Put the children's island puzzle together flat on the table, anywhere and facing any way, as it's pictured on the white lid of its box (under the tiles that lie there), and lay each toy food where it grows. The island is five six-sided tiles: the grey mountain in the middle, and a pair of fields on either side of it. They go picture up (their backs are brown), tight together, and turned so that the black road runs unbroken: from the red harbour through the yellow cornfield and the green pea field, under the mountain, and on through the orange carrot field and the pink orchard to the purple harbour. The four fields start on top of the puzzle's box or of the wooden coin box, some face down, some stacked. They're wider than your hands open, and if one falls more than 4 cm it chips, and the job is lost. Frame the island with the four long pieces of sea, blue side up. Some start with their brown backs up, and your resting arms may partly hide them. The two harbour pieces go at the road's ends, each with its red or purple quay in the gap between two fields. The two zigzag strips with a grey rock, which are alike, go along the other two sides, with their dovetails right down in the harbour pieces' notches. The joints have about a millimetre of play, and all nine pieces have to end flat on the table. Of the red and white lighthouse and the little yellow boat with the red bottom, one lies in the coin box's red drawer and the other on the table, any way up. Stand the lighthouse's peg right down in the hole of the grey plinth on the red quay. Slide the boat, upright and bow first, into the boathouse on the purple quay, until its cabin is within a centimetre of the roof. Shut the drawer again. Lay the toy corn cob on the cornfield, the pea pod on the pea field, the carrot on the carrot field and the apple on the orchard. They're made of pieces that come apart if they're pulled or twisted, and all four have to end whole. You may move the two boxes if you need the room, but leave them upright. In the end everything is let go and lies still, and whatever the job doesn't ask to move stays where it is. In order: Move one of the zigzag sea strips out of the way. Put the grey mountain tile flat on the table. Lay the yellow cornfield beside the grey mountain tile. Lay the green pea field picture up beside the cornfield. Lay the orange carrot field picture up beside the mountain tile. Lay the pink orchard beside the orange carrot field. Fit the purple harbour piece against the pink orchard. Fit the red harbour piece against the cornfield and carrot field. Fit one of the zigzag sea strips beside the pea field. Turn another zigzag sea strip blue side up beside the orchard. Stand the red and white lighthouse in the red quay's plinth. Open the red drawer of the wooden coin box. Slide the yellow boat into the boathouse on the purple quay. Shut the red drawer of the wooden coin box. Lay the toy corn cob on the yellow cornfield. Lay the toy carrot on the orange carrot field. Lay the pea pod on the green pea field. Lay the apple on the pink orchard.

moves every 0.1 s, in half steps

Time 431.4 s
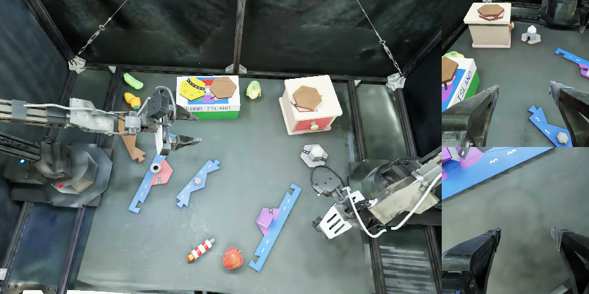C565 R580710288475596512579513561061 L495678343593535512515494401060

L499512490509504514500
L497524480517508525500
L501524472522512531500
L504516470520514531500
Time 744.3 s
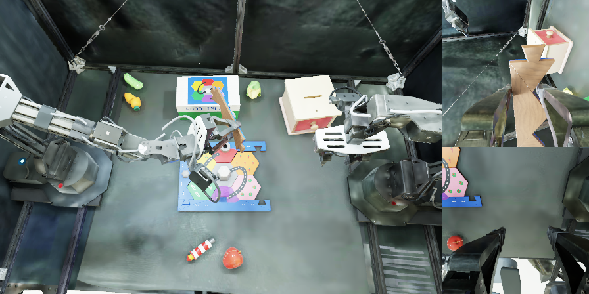C565 R577666314498600497600502499050 L519654332588530536472595489029

R495484526481514513500
R493482526481516517500
R491480526479514517500
R489482525481514517500
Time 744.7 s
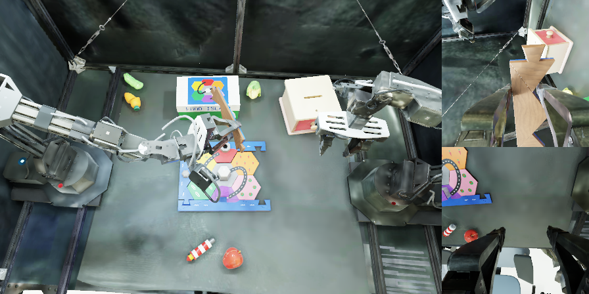C565 R576664319489598485599509489050 L519654332588530536472595489029

R485482525481516517500
R481482523479514517500
R479484525481514517500
R475486523479514517500
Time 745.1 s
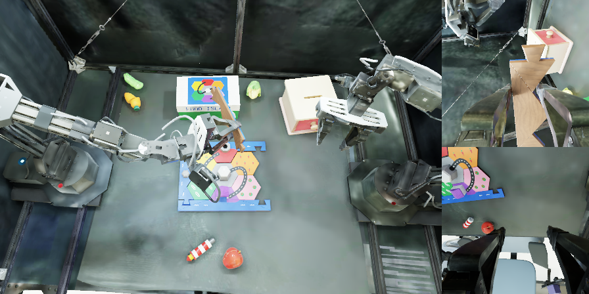C565 R574662323479594475596516478050 L519654332588530536472595489029

R473488521479514517500
R473488521479514517500
R471488520479514517495
R469488520479514517495
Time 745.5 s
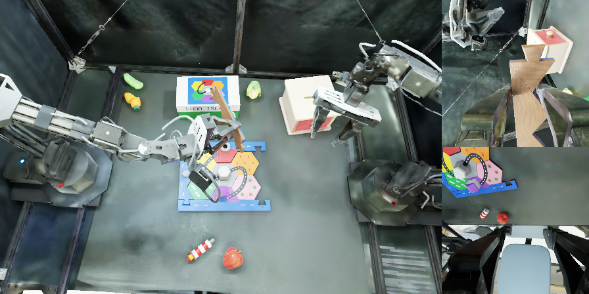C565 R570661326468588465592520468047 L519654332588530536472595489029

R471490520481514517500
R469490518479514517500
R469492518479514517500
R471492518479514517500
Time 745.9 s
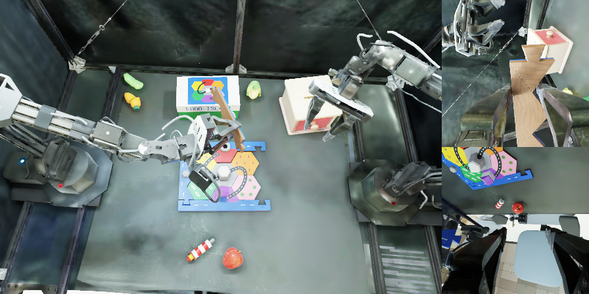C565 R565660329457580458587524457046 L519654332588530536472595489029

R471494516479514517500
R469496514477514517500
R471496514479514517500
R471496514479514517500
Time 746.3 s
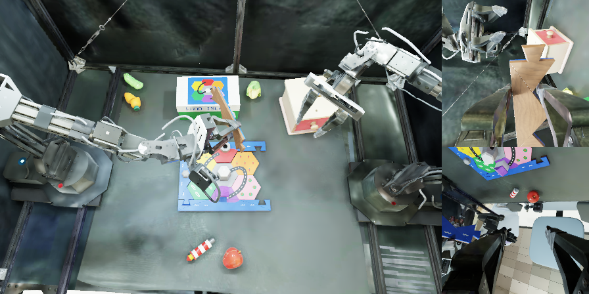C565 R560659332447570453581526447046 L519654332588530536472595489029

R471496514477514517500
R471496514477514517500
R471496514477514517495
R469496516477516517495
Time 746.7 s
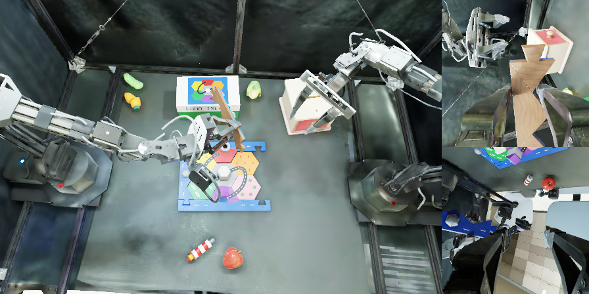C565 R555659335437559449574525437043 L519654332588530536472595489029

R473496513479514517500
R473494515479514517500
R471494516477516517500
R471494516479516517500
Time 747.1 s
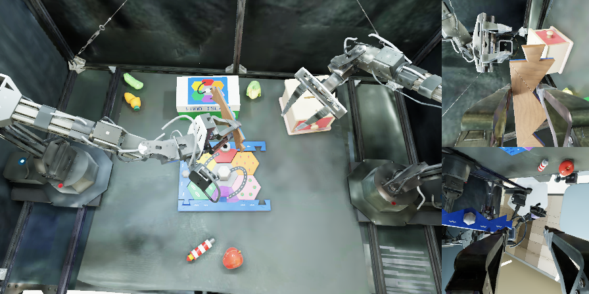C565 R550659337428546448566522428041 L519654332588530536472595489029

R471494516479516517500
R471492516477516517500
R473492515479514517500
R475494515479514517495
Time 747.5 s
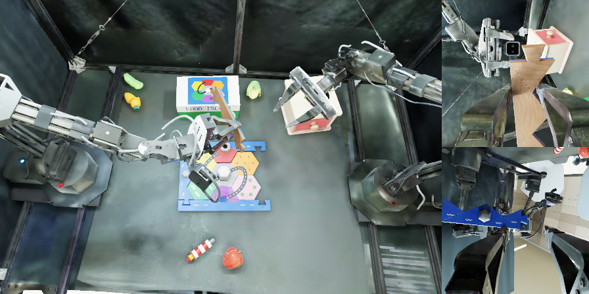C565 R544659340420533450558517420041 L519654332588530536472595489029

R475492515481514517496
R479492513481514515500
R481492511485512513500
R482492509487510513500
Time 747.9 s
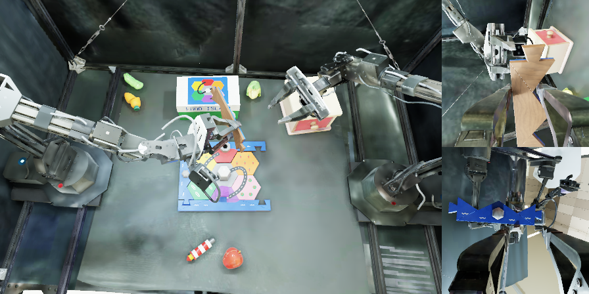C565 R541659343415523453550513414038 L519654332588530536472595489029

R482492507487508511500
R484492505487508511500
R486494503489506511500
R486494499491506511500
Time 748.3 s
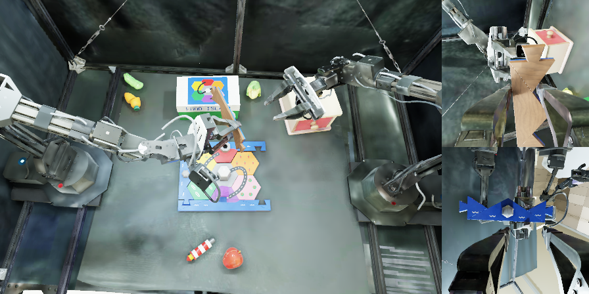C565 R538659345411515457545509411038 L519654332588530536472595489029

R488494497490504509500
R490494497492504506500
R492492498494504506500
R492494498494504506500
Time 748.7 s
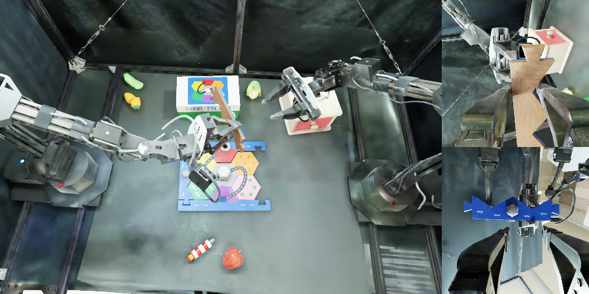C565 R537658346410511459542507410038 L519654332588530536472595489029

R492492498492504508500
R490494497492502508500
R490494497494502508500
R492492496494504508500
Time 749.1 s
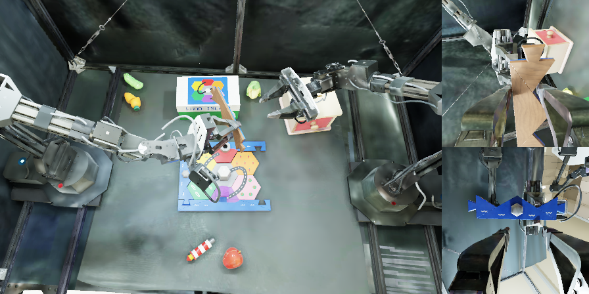C565 R535658347408507461540505408038 L519654332588530536472595489029

R492492494492504506500
R492492496492504506500
R492492496492502506500
R492492498494504506500
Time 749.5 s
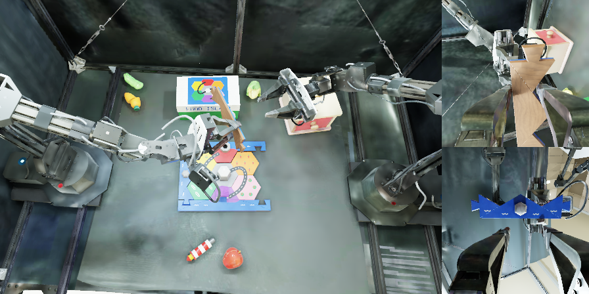C565 R534658347407504463537502407038 L519654332588530536472595489029

R492492496494502506500
R496494494496502506500
R498494492
R500492492
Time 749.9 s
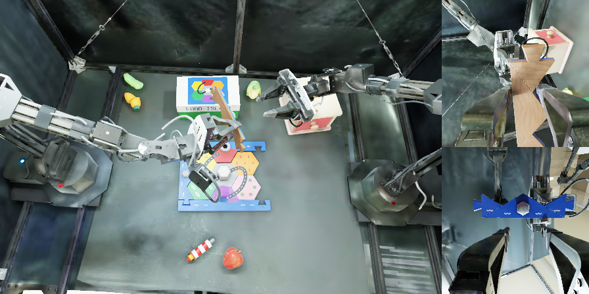C565 R533658348407502464536500407038 L519654332588530536472595489029

R500494492
R500494494
R500494494
R502494496
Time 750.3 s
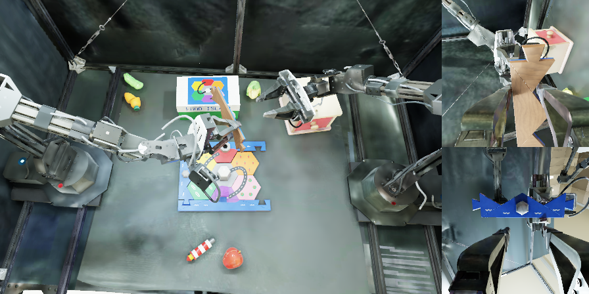C565 R533658347407501464536500407038 L519654332588530536472595489029

R502496496
R500494498
R500496498
R500496498
R500496500
hold
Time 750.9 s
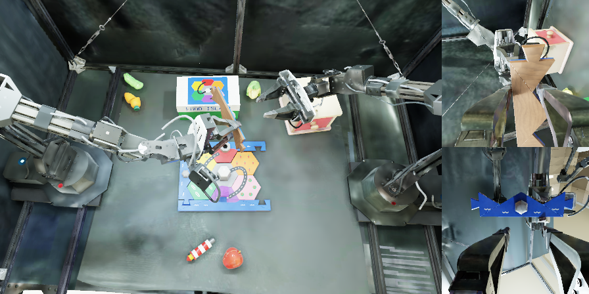C565 R533658347407500464536500407038 L519654332588530536472595489029

hold
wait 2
R490500497500498500500
R478498495500496502500
R468498494
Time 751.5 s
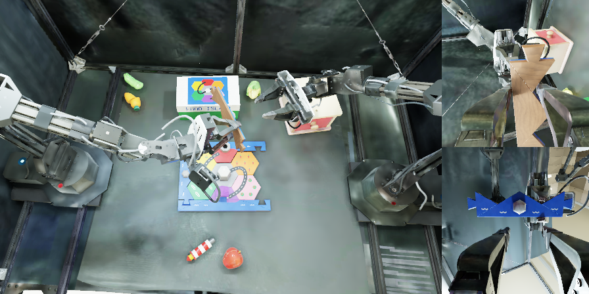C565 R531657345407500463537501407038 L519654332588530536472595489029

R464500494498498502500
R464502498498498502500
R472502501
R474504501
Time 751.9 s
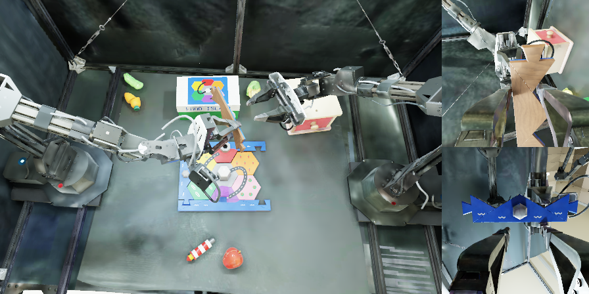C565 R526657344408498461539501408038 L519654332588530536472595489029

R472502499
R472502497
R474502497
R476504499498500500500
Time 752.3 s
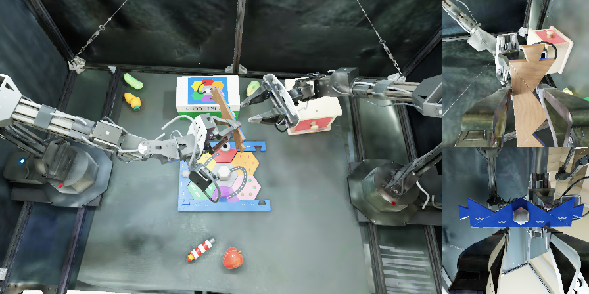C565 R522657342408498461539501408038 L519654332588530536472595489029

R478504501
R480504501
R480502501
R482502501
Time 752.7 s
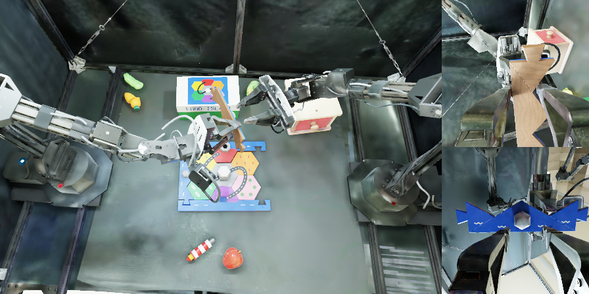C565 R520657342408498461539500408038 L519654332588530536472595489029

R484502501
R486502503
R486504501
R486504503
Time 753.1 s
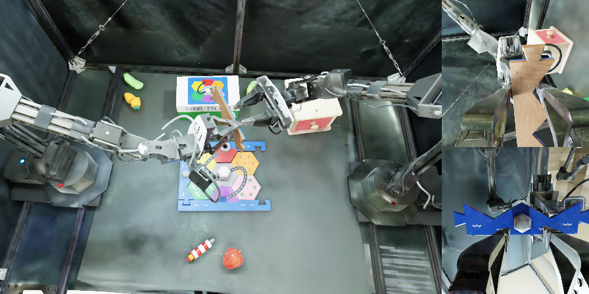C565 R518657341408498461539500408038 L519654332588530536472595489029

R486504503
R486504503
R486504501
R486504501
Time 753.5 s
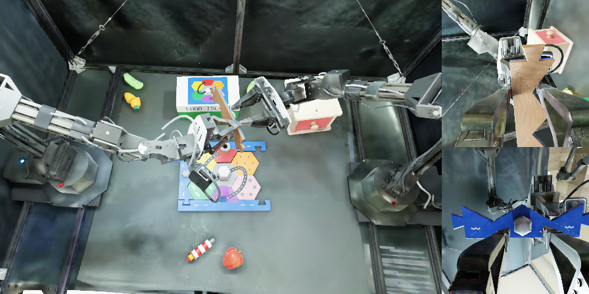C565 R517657340408498461539500408038 L519654332588530536472595489029

R488504503
R488502503
R488502505
R486502503
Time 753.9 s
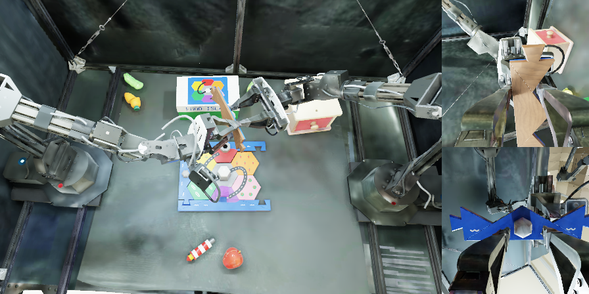C565 R516656340408498461539500408038 L519654332588530536472595489029

R486504503
R490504503
R492504504
R494502506
R494504504
R494502504
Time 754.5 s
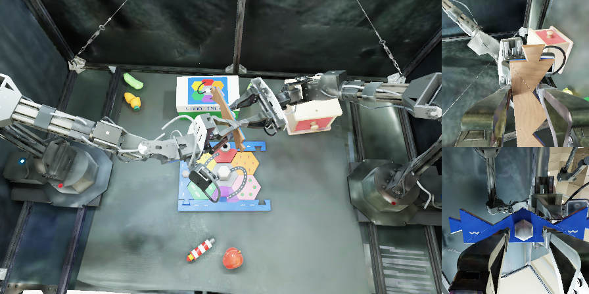C565 R514657340408498461539500408038 L519654332588530536472595489029

R496502504
hold
hold
hold
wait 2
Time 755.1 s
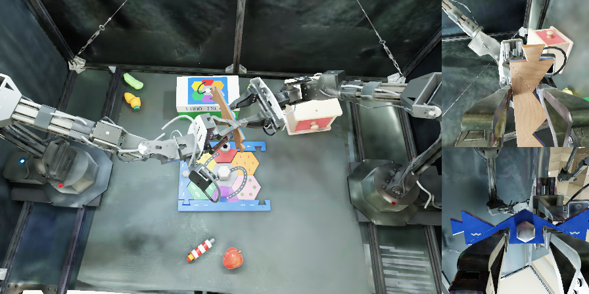C565 R514657340408498461539500408038 L519654332588530536472595489029

R500500500500500502462
R500500500500500502462
R500500500500500500476
R500500500502500500479
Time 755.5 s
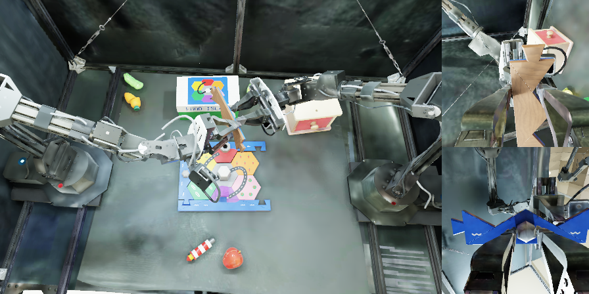C565 R514657340408498461539500408021 L519654332588530536472595488029

R500500498502500500479
R500498498500500500479
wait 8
L500500500500500502520
L500500500500500502520
L502500500500500500516
hold
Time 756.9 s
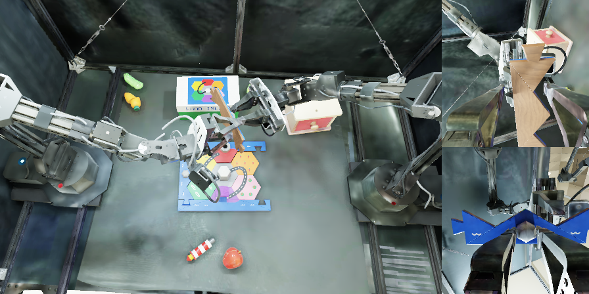C565 R514657340408498461539500408021 L519654332588530536472595489047

hold
hold
hold
L494496498
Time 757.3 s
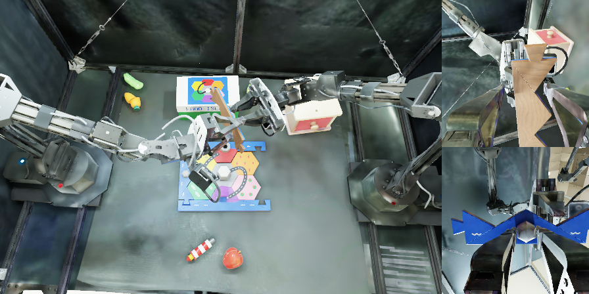C565 R514657340408498461539500408021 L519654332588530536472595489047

L486496493
L480494491
L475492489
L453492482
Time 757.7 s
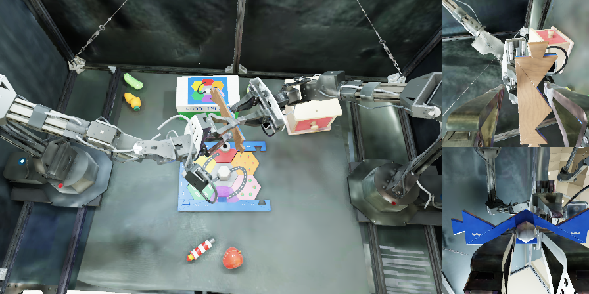C565 R514657340408498461539500408021 L517652331588530536473596488047

L433488476
L420490472492492506500
L417502476483484513500
L417510484475476517500
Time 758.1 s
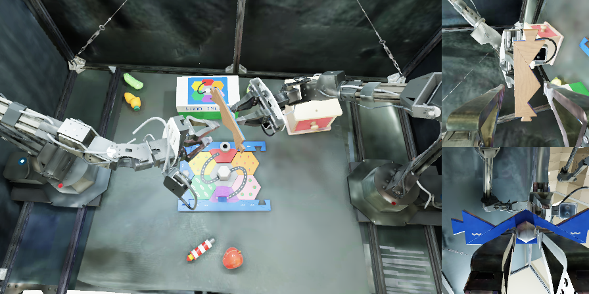C565 R514657340408498461539500408021 L504649327585535540471593480047

L417516486471474520500
L417514486471472520500
L419508484471474518500
L421504484473474517500
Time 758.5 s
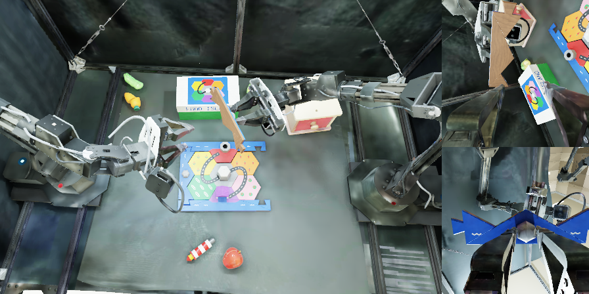C565 R514657340408498461539500408022 L489652325572552545466584458047

L421504486473474517500
L427506486475476515500
L437506487479478513500
L449504489483482511500
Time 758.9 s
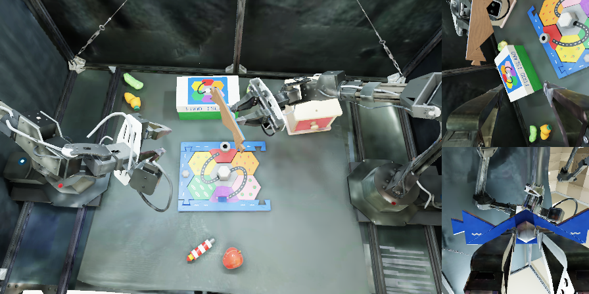C565 R514657340408498461539500408022 L477653323560565546467573440047

L472502493490490507500
L478502493492492506500
L478502493492492506500
L478502493492494504500
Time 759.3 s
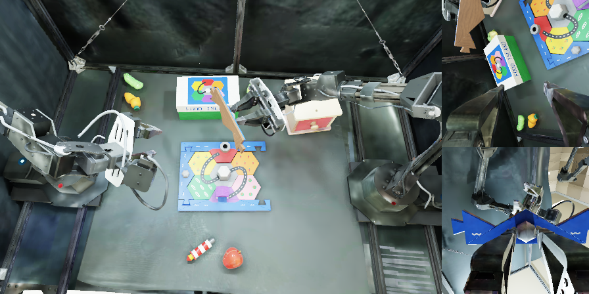C565 R514657340408498461539500408022 L472653322554570546468568434047

L482502493494496504500
L484502495494496504500
L486502495494494504500
L486502495494494504500
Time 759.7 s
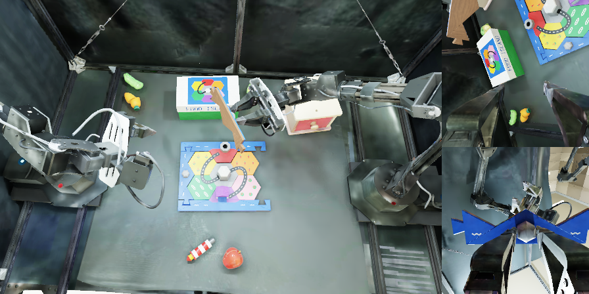C565 R514657340408498461539500408022 L468653322551574544469564429047

L488502495496496502500
L494502494
hold
hold
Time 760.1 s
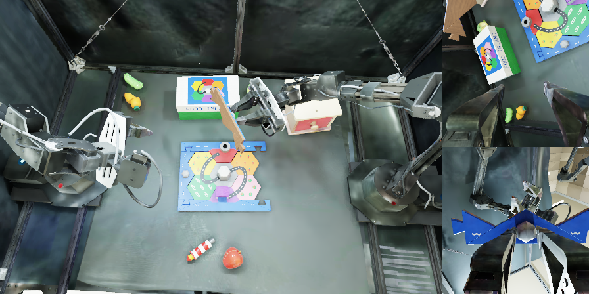C565 R514657340408498461539500408022 L467653321550575543470562427047

hold
hold
hold
hold
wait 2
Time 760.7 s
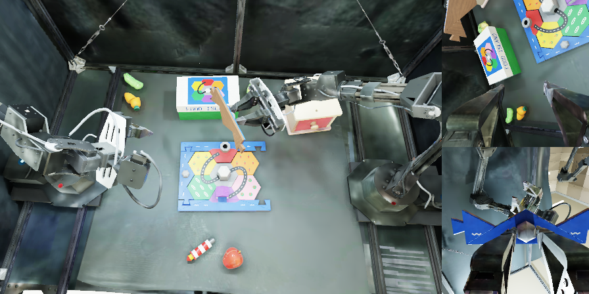C565 R514657340408498461539500408022 L467653321550575544470562428047

hold
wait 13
R506510496512488503490
R514522491520478505490
R510522497518482503490
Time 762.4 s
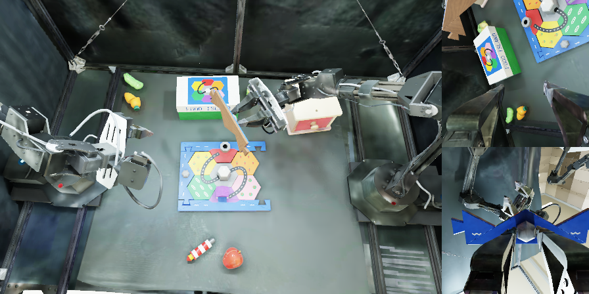C565 R515657338411499454546507411022 L467654321550575544470563428047

R512528497518480501490
R514534495522476503490
R510530497518482503490
R512530499518480503490
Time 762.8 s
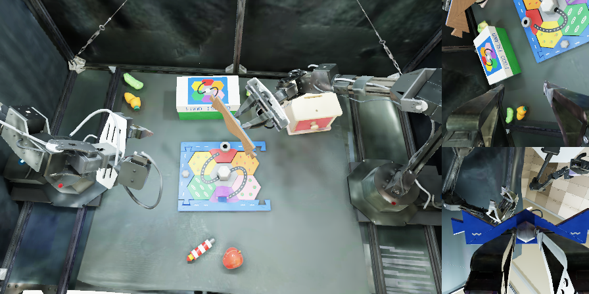C565 R517661337418503443556519419022 L467654321550575544470563428047

R514532495524476503490
R510528497518482503490
R512530497518480503490
R514534497522476503490
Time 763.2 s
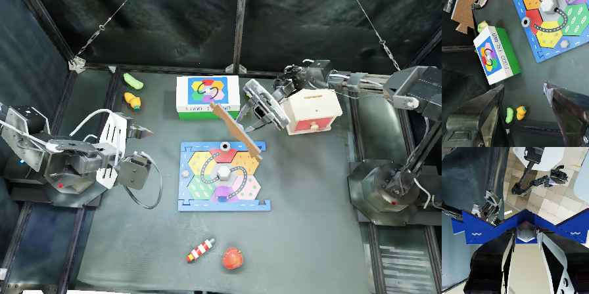C565 R520664335426508433566530431022 L467654321550575544470563428047

R510528499518482503490
R512528499520482503490
R516532497524476505490
R512528499516482503490
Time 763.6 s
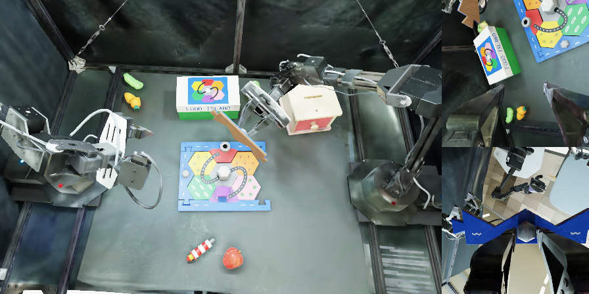C565 R522668333435516426573540444022 L467654321550575544470563428047

R512528497518480503490
R514532495524476505490
R510526497518482503490
R512528495518480503490
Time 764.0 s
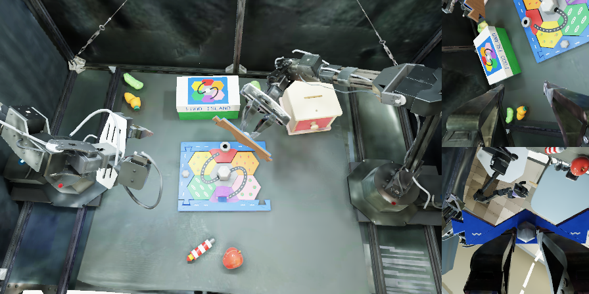C565 R524671333443523421578547458022 L467654321550575544470563428047

R514532491522474505490
R510526491518478503490
R509526487518478503490
R511532485524472505490
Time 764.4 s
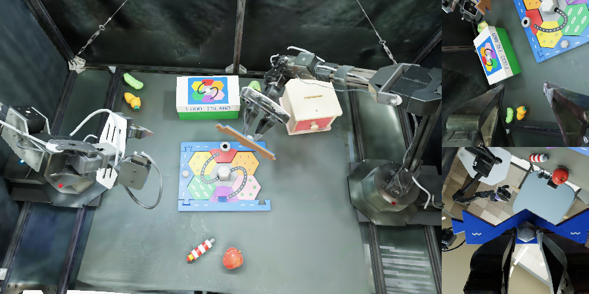C565 R527675332453532418581553475022 L467654321550575544470563428047

R509526487518478503490
R509528487518478503490
R511530489522474505490
R509526489518480503490
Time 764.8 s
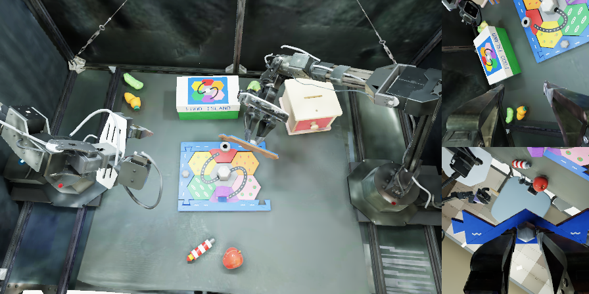C565 R529678331463541417582557492022 L467654321550575544470563428047

R509528489520478505490
R511532487524472505490
R508524492518478505490
R509526487518476503490
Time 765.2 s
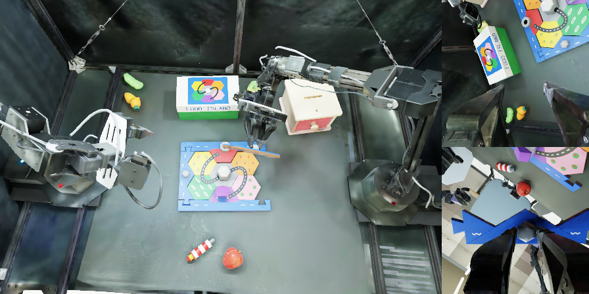C565 R531682330472551418580559510022 L467654321550575544470563428047

R513530489522472505490
R515536487528468507490
R515536485530466506490
R513534487530466506490
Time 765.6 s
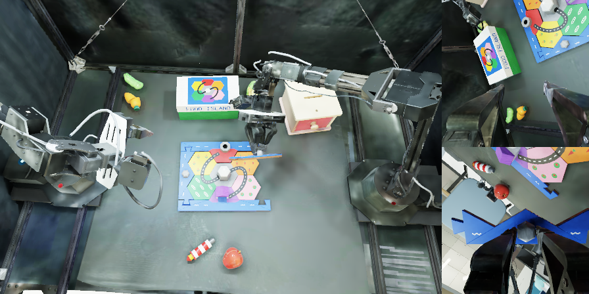C565 R535687328486562423575558533022 L467654321550575544470563428047

R513530489532466508490
R513528489532466508490
R513526489533466510490
R515526489533466510490
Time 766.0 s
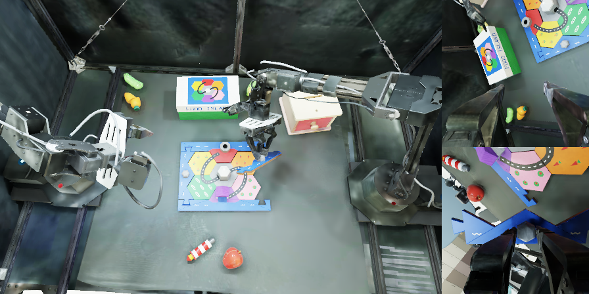C565 R537693326497575434563552557022 L467654321550575544470563428047

R517528489530466508490
R517530489530466506490
R517532489530466506490
R515532489532466508490
